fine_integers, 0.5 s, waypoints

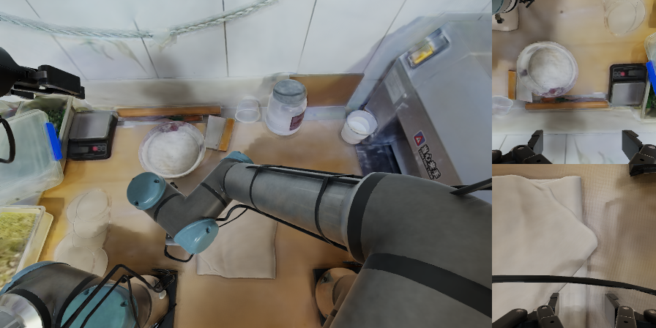R 223 134 21, -1 -18 -98, 3 98 -18, 55. L 380 333 431, 47 -1 -88, 2 100 -1, 88. Camera 66 1 766, 43 -3 -90, -3 -100 1
22264,13405,2112,-546,-31222,2788,5453,38013,33295,43066,190,26474,-148,8760

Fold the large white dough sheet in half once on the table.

22390,13552,1163,-555,-31250,2740,5460,38014,33294,43071,190,26473,-148,8760
